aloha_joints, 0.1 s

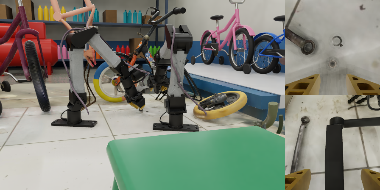R joints 15 83 51 -19 -1 -1, 365 -128 108, 60 18 -78, 28 -96 0, 60. L joints -52 90 45 -16 -3 -7, 222 -42 34, 34 -34 -88, -70 -71 1, 30. Camera -1040 -187 361, 97 10 -20, 10 -99 1
[-0.915, 1.578, 0.788, -0.287, -0.053, -0.127, 0.32, 0.266, 1.455, 0.890, -0.332, -0.010, -0.016, 0.64]

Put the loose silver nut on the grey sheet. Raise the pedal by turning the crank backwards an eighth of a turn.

[-0.917, 1.590, 0.786, -0.273, -0.059, -0.123, 0.32, 0.267, 1.459, 0.887, -0.327, -0.009, -0.012, 0.64]
